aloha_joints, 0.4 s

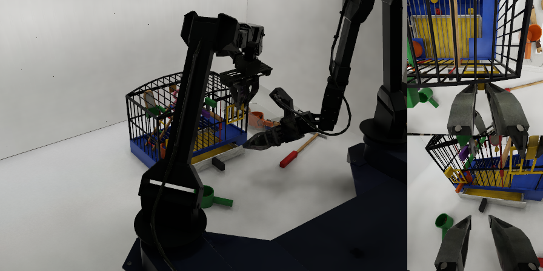R joints 56 13 73 23 -57 19, 224 -67 104, 71 50 -49, 40 -86 -31, 30. L joints -53 36 -23 7 73 -58, 330 -119 164, 13 1 -99, 4 -100 0, 12. Camera -485 553 668, 72 -48 -50, -56 -83 0
[-0.931, 0.635, -0.401, 0.120, 1.269, -1.020, 0.17, 0.984, 0.235, 1.280, 0.409, -0.995, 0.323, 0.44]

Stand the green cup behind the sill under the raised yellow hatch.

[-0.931, 0.635, -0.401, 0.120, 1.269, -1.020, 0.00, 1.262, 0.320, 1.213, 0.683, -1.030, 0.200, 0.45]
